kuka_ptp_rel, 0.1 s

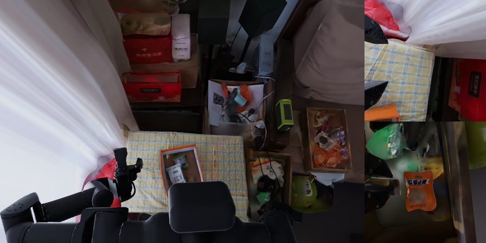R joints 29 -20 -6 -84 -121 -4 -53, 119 -393 -128, 1 3 -100, -97 26 0, 22. L joints 1 78 -51 -136 89 -1 57, 308 269 138, 56 4 -82, 16 -99 6, 64. Camera 36 45 1410, 35 0 -94, 4 -100 1

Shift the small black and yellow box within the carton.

R: PTP_REL {A1 -1.16, A2 0.22, A3 0.48, A4 1.79, A5 -0.37, A6 0.76, A7 0.48}
R: GRIP(0.0)
L: GRIP(65.3)
